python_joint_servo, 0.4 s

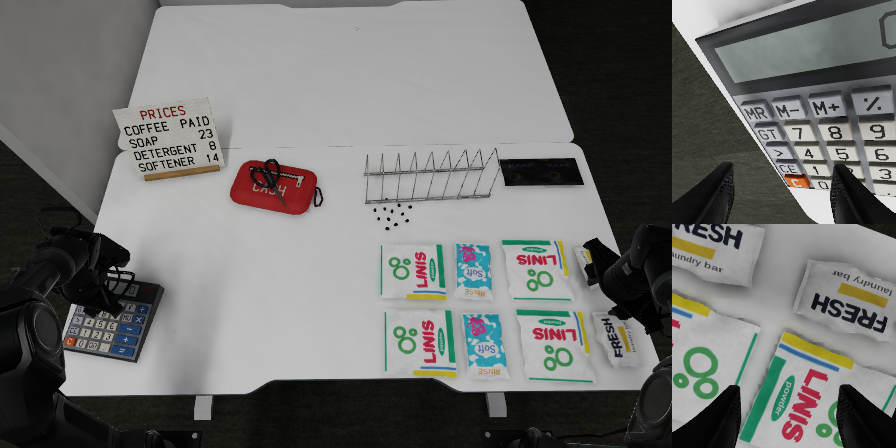R joints -26 89 -57 -11 54 51, 258 -471 143, 7 -21 -98, -94 -33 0, 51. L joints 20 106 -57 32 48 26, 273 499 77, -9 40 -91, -48 -82 -32, 52. Camera 14 -7 861, 48 2 -88, 0 -100 -2
right.servo_j([-0.445, 1.557, -0.998, -0.200, 0.948, 0.890])
right.gripper.move(0.051)
left.servo_j([0.351, 1.841, -1.003, 0.552, 0.844, 0.446])
left.gripper.move(0.052)

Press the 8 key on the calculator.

right.gripper.move(0.052)
left.servo_j([0.357, 1.866, -1.007, 0.579, 0.830, 0.430])
